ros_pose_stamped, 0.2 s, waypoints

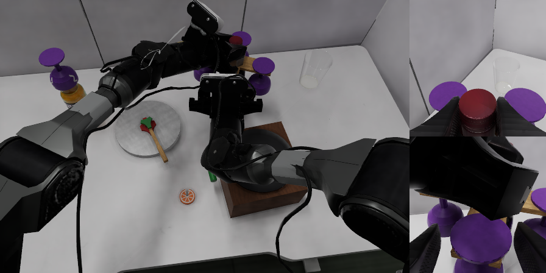R 448 -89 180, 96 -13 -24, -13 -99 1, 62. L 515 -117 223, 48 -81 -35, -86 -51 0, 30. Camera 17 1 694, 51 -5 -86, -10 -99 0
right_pose: {position: {x: 0.4484, y: -0.0888, z: 0.1800}, orientation: {x: 0.787, y: -0.048, z: 0.614, w: 0.042}}
right_gripper: {position: 0.0623}
left_pose: {position: {x: 0.5151, y: -0.1169, z: 0.2228}, orientation: {x: 0.713, y: -0.406, z: 0.498, w: 0.282}}
left_gripper: {position: 0.0302}

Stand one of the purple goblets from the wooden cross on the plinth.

right_gripper: {position: 0.0392}
left_pose: {position: {x: 0.5151, y: -0.1169, z: 0.2228}, orientation: {x: 0.712, y: -0.406, z: 0.499, w: 0.282}}
left_gripper: {position: 0.0222}
